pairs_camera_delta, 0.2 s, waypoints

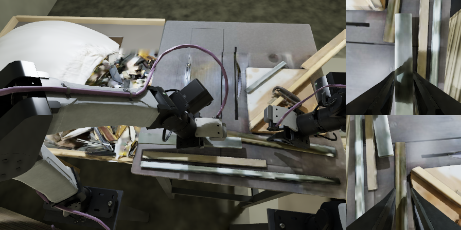R 293 57 600, -48 30 83, 22 -87 44, 28. L 81 75 606, 48 42 77, -5 89 -46, 34. Camera 619, -6 -48 -87

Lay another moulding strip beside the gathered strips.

R: position x=-1 y=+3 z=-4 rotation rx=-0.5 ry=-0.6 rz=-0.5 grip=-1 | L: position x=+7 y=+4 z=+2 rotation rx=-0.3 ry=+2.7 rz=+0.3 grip=-13
